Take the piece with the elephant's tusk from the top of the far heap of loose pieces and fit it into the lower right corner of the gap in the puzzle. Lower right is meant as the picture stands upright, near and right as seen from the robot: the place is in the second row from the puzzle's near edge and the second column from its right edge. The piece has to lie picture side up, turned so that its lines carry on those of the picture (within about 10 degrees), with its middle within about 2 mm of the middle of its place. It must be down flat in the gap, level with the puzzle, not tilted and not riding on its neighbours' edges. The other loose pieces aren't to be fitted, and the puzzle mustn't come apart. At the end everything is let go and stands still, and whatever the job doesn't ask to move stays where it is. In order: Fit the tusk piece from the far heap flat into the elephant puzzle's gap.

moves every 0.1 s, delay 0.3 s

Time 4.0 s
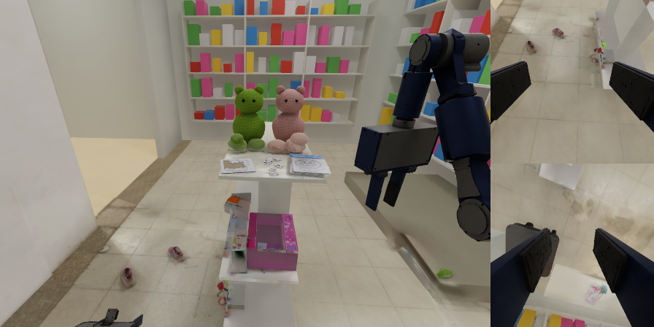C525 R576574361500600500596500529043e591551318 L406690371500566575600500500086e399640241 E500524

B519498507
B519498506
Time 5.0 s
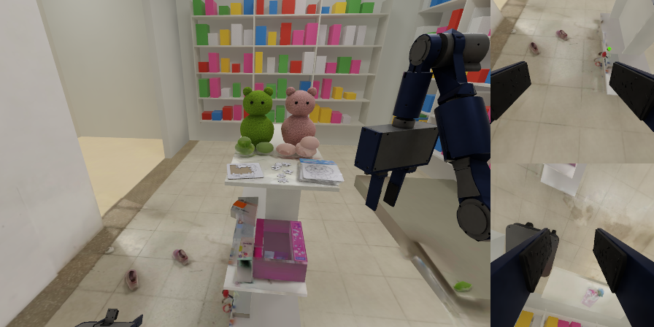C525 R576574361500600500596500529043e591551318 L406690371500566575600500500086e399640241 E500524

B518499507
B518499507
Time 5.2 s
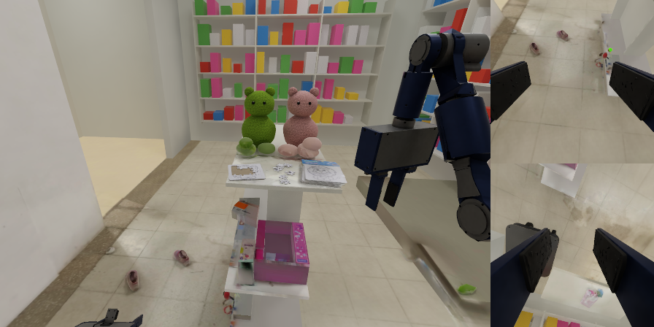C525 R576574361500600500596500529043e591551317 L406690371500566575600500500086e399640241 E500524

B519499507
B519499507
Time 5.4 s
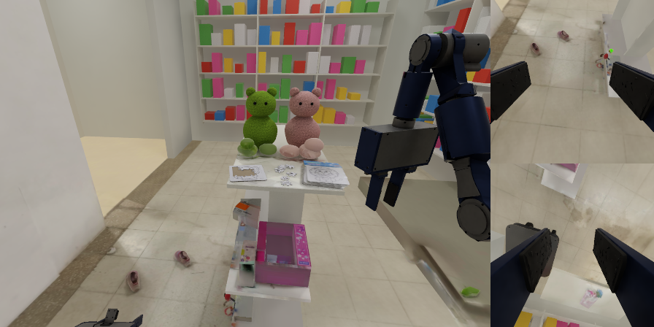C525 R576574361500600500596500529043e591551318 L406690371500566575600500500086e399640240 E500524

B519500507
B519500506
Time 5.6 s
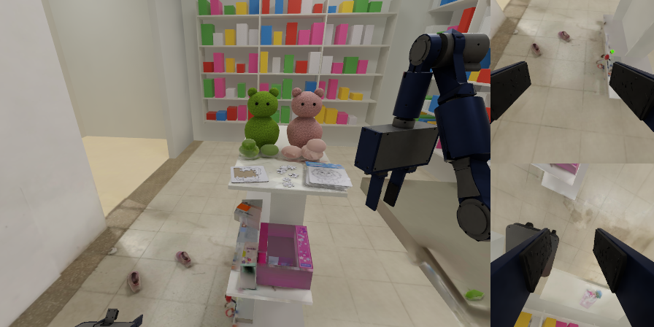C525 R576574361500600500596500529043e591551318 L406690371500566575600500500086e399640241 E500524

B519500506
B519500507
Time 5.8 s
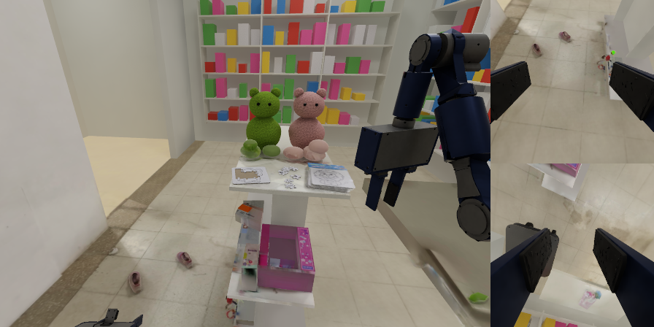C525 R576574361500600500596500529043e591551317 L406690371500566575600500500086e399640241 E500524

B519500507
B518500507
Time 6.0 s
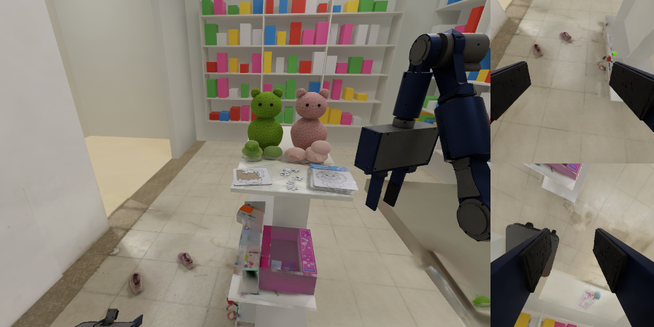C525 R576574361500600500596500529043e591551318 L406690371500566575600500500086e399640241 E500524

B518500507
B518500507
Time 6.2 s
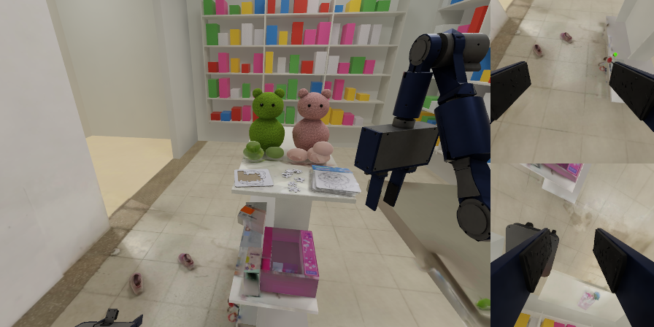C525 R576574361500600500596500529043e591551317 L406690371500566575600500500086e399640241 E500524

B519500507
B519500506
